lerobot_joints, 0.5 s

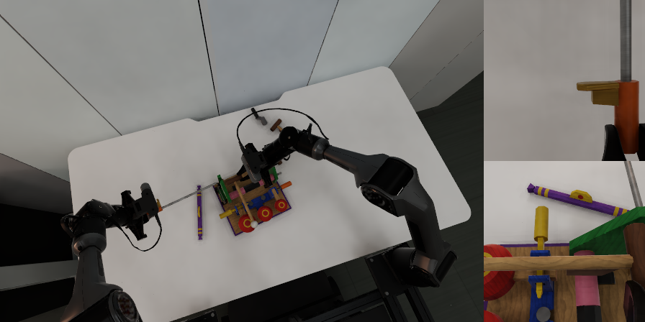R joints 21 141 -99 55 51 -104, 391 48 122, -5 72 -69, 100 9 2, 15. L joints 9 118 -75 -16 54 108, 375 360 105, 6 -25 -97, -99 -11 -4, 15. Camera 197 119 916, 29 -10 -95, -33 -94 0
{"right_j1.pos": 21.1, "right_j2.pos": 141.1, "right_j3.pos": -99.4, "right_j4.pos": 55.5, "right_j5.pos": 51.5, "right_j6.pos": -104.2, "right_grip.pos": 15, "left_j1.pos": 9.5, "left_j2.pos": 118.3, "left_j3.pos": -75.0, "left_j4.pos": -16.1, "left_j5.pos": 53.7, "left_j6.pos": 108.2, "left_grip.pos": 15}

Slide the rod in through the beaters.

{"right_j1.pos": 21.3, "right_j2.pos": 141.9, "right_j3.pos": -100.6, "right_j4.pos": 54.9, "right_j5.pos": 51.4, "right_j6.pos": -104.5, "right_grip.pos": 0, "left_j1.pos": 9.5, "left_j2.pos": 118.3, "left_j3.pos": -75.0, "left_j4.pos": -16.1, "left_j5.pos": 53.7, "left_j6.pos": 108.2, "left_grip.pos": 0}
